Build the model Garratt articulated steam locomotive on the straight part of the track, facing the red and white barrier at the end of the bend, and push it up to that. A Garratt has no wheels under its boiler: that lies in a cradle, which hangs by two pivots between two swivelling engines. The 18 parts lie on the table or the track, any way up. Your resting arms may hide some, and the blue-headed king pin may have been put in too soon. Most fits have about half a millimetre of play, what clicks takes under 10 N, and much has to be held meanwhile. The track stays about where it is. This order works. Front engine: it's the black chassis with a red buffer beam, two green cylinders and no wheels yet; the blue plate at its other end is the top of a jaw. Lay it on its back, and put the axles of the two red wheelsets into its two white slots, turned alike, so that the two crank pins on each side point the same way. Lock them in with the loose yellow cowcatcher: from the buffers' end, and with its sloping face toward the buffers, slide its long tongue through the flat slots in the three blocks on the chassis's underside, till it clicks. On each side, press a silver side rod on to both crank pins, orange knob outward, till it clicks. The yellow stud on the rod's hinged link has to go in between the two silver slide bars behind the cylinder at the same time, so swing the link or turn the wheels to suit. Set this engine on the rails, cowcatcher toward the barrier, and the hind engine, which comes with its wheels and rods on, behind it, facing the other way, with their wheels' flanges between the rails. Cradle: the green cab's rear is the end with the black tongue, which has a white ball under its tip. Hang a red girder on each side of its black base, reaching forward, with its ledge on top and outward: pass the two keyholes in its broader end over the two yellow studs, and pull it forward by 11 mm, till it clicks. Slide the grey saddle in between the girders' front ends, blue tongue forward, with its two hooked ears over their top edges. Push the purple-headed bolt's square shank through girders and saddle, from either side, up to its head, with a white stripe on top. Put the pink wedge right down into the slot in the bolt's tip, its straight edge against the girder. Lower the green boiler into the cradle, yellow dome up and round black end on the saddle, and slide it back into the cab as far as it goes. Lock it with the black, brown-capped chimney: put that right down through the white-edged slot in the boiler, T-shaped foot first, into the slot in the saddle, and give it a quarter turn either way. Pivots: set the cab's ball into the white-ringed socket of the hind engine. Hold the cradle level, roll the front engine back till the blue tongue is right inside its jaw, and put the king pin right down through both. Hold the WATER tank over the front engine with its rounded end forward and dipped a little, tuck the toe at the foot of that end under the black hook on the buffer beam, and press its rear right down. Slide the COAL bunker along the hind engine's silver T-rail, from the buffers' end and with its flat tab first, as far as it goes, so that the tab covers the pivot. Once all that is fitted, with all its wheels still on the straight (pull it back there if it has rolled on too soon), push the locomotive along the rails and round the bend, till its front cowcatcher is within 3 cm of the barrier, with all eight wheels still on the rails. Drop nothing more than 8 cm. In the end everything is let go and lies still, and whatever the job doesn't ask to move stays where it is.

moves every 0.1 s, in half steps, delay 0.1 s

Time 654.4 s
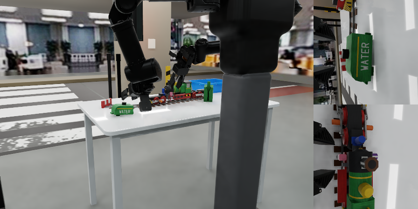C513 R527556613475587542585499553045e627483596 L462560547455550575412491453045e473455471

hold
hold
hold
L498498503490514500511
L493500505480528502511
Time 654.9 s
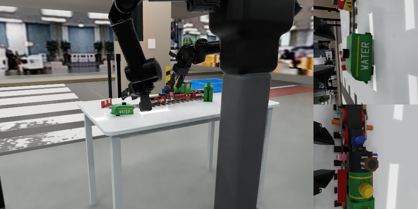C513 R527556613475587542585499553045e627483596 L463560547458551575411491456046e473454470

L481492508478528505519
L484490513478528505514
L485488516479528507519
L484492513478530505513
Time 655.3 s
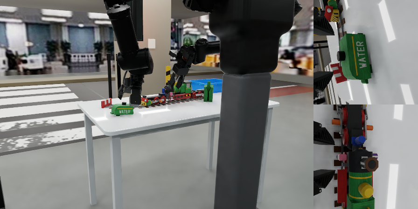C513 R527556613475587542585499553045e627483596 L461560548472563573404483478065e473445465

L487496507478530505509
L485498506478530505500
L486498504479532504500
L484496507481532505500
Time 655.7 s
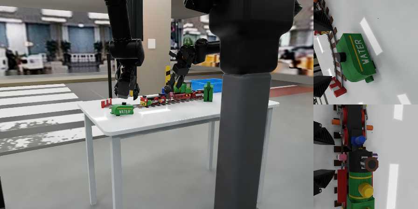C513 R527556613475587542585499553045e627483596 L460560549487574566402479504076e472434476

L483498505481530505500
L485498509482532503500
L484496510483534502500
L484498507484534500500
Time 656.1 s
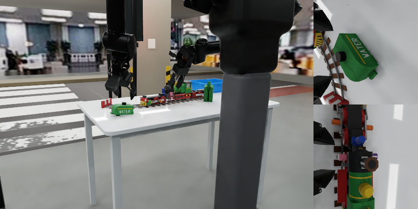C513 R527556613475587542585499553046e627483596 L458560550501582557407480530076e472429485

L485500506486532502500
L487500507487534500500
L488500508488534498500
L485500509488534498500
